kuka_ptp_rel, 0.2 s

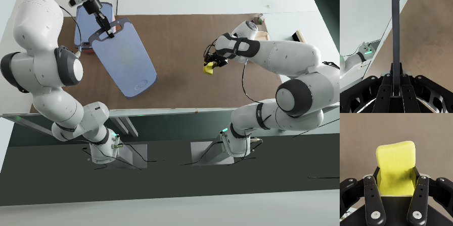R joints 13 -25 0 -158 31 138 2, 375 -255 103, 6 37 -93, -15 -91 -37, 51. L joints 25 -6 -29 -100 -28 67 -131, 401 274 343, -47 -40 -79, 64 46 -62, 8. Camera -289 23 1041, 36 -2 -93, -4 -100 1

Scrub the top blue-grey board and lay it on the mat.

R: GRIP(11.5)
L: PTP_REL {A1 1.57, A2 -1.23, A3 2.07, A4 -10.13, A5 -8.26, A6 5.91, A7 -2.89}
L: GRIP(0.0)
